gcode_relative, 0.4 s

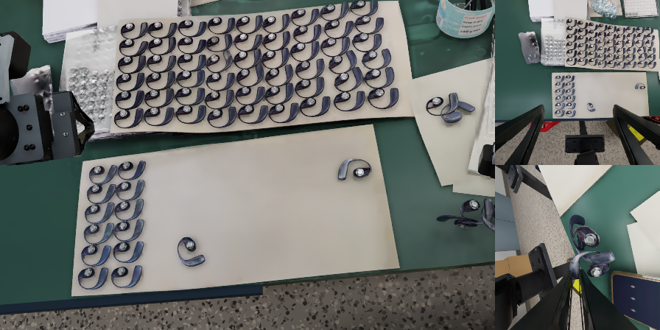R 167 -261 68, -29 55 -78, 77 -35 -53, 14. L 271 292 311, 47 -2 -88, -1 -100 2, 98. Camera 7 -22 732, 41 16 -90, -4 -98 -20

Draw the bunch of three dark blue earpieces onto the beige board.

T1 G91 G1 X-0.5 Y0.5 Z0.3 A0.0 B0.1 C0.2 S9.8
